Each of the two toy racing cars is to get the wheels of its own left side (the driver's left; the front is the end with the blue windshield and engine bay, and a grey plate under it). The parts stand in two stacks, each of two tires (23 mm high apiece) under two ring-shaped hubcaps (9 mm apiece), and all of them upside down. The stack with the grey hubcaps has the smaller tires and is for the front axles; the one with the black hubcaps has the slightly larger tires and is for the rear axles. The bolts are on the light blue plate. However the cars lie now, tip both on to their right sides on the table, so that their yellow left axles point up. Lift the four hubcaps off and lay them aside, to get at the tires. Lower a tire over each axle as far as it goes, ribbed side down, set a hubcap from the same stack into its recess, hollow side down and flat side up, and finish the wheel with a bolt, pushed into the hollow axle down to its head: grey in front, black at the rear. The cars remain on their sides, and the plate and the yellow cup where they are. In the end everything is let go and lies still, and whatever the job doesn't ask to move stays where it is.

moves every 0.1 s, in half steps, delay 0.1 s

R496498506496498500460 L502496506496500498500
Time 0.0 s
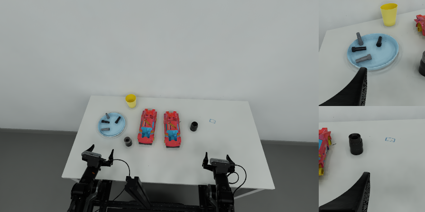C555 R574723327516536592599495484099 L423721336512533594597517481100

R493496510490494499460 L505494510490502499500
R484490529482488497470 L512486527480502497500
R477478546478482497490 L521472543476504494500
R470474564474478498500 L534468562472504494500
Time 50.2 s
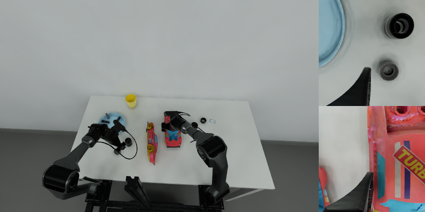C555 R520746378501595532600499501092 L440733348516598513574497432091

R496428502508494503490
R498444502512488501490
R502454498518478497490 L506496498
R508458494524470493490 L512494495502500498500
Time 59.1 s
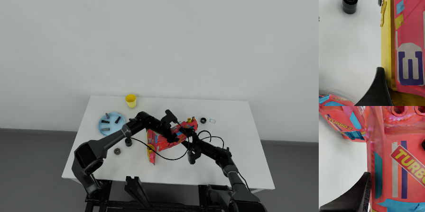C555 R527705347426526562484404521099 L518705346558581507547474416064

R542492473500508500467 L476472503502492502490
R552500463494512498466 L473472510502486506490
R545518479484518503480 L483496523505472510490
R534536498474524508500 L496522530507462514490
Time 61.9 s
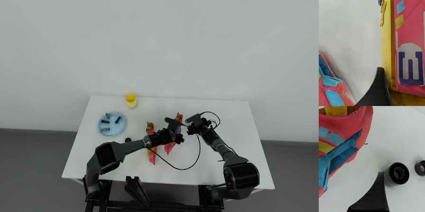C555 R553729378495572569591475533066 L519730356521587544592497462064

R511546509463532514500 L490566505507480510490
R511544509465532514500 L488554501504490508490
R512544507465534516500 L488538499502496506490
R516542507465534516500 L490528497500500506490
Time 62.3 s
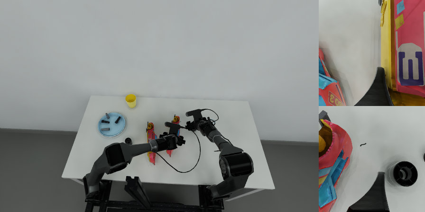C555 R553733382498582558598490519066 L519739358513586549596501473064

R516536501469526512500 L490518495500500506490
R514532495473520510500 L488512495500500508490
R511526489480510503500 L488512495500500508522
R509520487486504499500 L488512495500500508522
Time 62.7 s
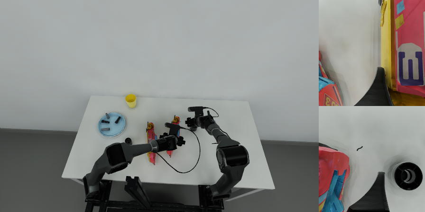C555 R554736384498588548600500505066 L520741358514586549596500473064

R509518485490500497500 L488510495500500508516
R509516485492498495500 L488512495500500506500
R507516486492498495500 L488512495498498506500
R507516486492498495500 L488510497
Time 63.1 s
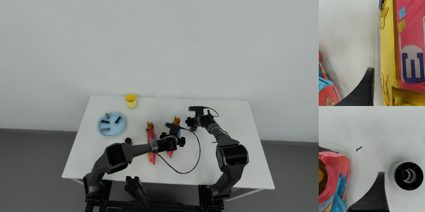C555 R554737385498589546600502502066 L519741358513586550596501472084

R507514488492498497500 L492506497
R505510490496496496500 L494506498
R506506494 L496504498
R502504496 L496482494
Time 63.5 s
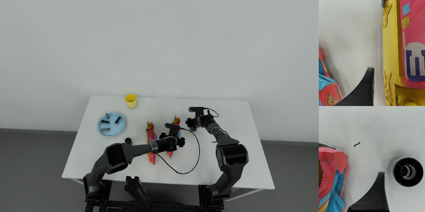C555 R555739383498590543600501502066 L519741358512586550596502473084

L495466490
L497454488
L503456490
L507454492
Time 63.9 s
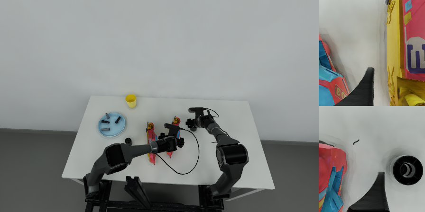C555 R555739383499590543600500502066 L517740356509586549596505474084

L508458494
L506458494
L506460494
L508462494
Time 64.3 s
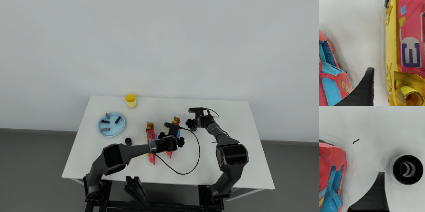C555 R555739382499591542600500503066 L517736355509586549596505474084

L508462494
L508462494
L508466494
L508472496
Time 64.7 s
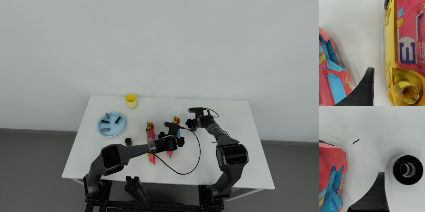C555 R555739383499590543600500503066 L516733354509586549596505474084

L508476498
L510478499
L510480499
L510480499
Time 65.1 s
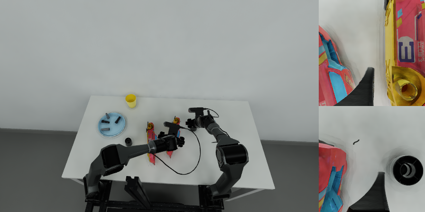C555 R555739383499590543600500503066 L516732354509586549596505474084

L508482500
L506484500
L504488500
L504494500
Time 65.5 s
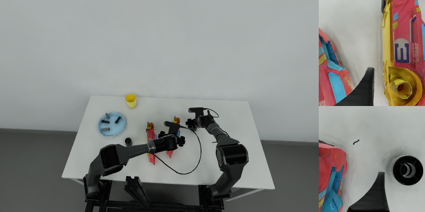C555 R555739383499590543600500503066 L517730354511586549596503473084

hold
hold
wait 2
R502510502
R502518506
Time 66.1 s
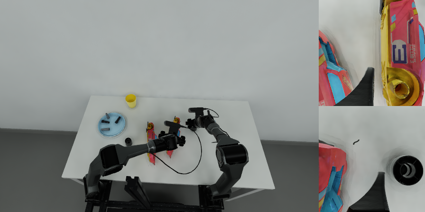C555 R555739383499590543600500503066 L518729354511586550596503473084

R502530508
R504538508
R504538508
R504534506
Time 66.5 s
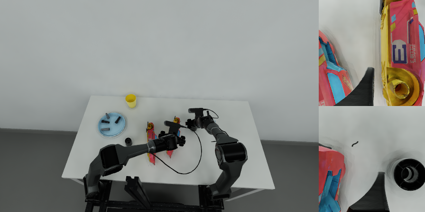C555 R555743384498590544600501503066 L518729354511586550596503473084

R502528506
R502526504
R504526504
R504526504
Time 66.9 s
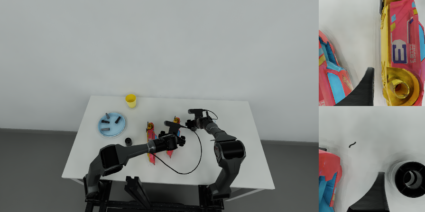C555 R555746385498590544600501503066 L518729354511586550596503473084

R504524502
R502518500
R502512500
R502510500
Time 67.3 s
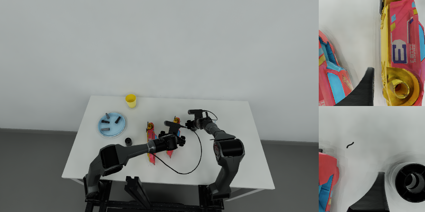C555 R556748385498590544600501503066 L518729354511586550596503473084

R502510498
R502510498
R502506500
R502504500
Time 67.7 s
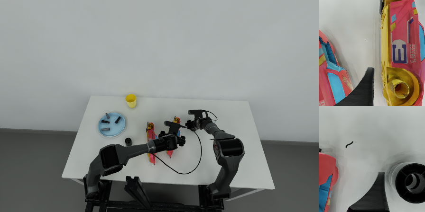C555 R556749385498590543600500503066 L518729354511586550596503473084

hold
hold
hold
hold
R500500500500502500469 L494492500500502498482
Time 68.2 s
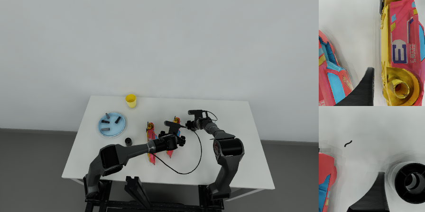C555 R556749385499590543600500503066 L518729354511586550596503473084

R500500500500502500469 L488486499500506494482
R500500500500502500482 L474468496499512488489
R498500500500502500490 L463456492499516482500
R498500500500500500490 L459448489501518476500
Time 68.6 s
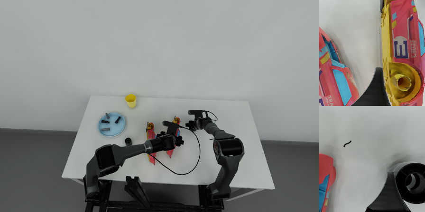C555 R556749385499590543600500503046 L516727353514586549596501471067

R498500500500500500490 L457446483503520476500
R496488498 L454448475503522476500
R496476498 L454448471503522476500
R481454489497502508490 L454452471504522476500
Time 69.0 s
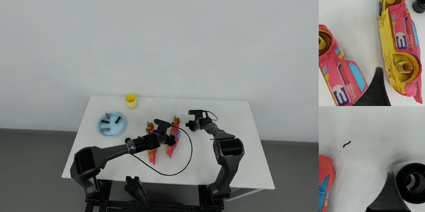C555 R557749385499590543600500502046 L507717349531583546591489460066

R469432480495504514490 L456454471504520476500
R467438480495504514490 L471468478505514482500
R454442473493504522490 L475470480505512484500
R446444465490504527490 L475472482505512482500
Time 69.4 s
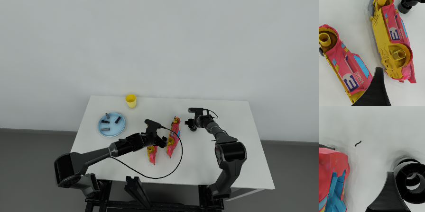C555 R553741383495591541600505500046 L500710345544578544585480451066

R439442460490504531490 L473470480505512482500
R435438458488504533490 L471466480507512480500
R433436456488504535490 L471464480509512479500
R439440460490502533490 L475466484509510481500
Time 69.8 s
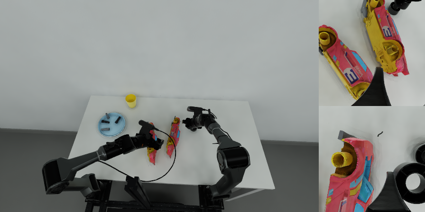C555 R545733378483592536598520495046 L495705341553573542579474445066

R439438460490502535490 L475466484509508481500
R437436458488502537490 L475464486509508479500
R443440461490500533490 L477468487507506482500
R443436459490500535490 L479466489509506481500
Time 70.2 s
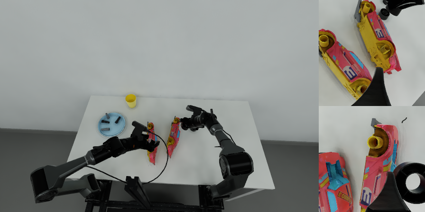C555 R536725372468589531593537490046 L491699337562566542574469440066

R441432458490500537490 L479464489509506481500
R445438461490500535490 L484468493509504483500
R445434459490500535490 L484464493509504481500
R443430457488502537490 L484462495509502481500
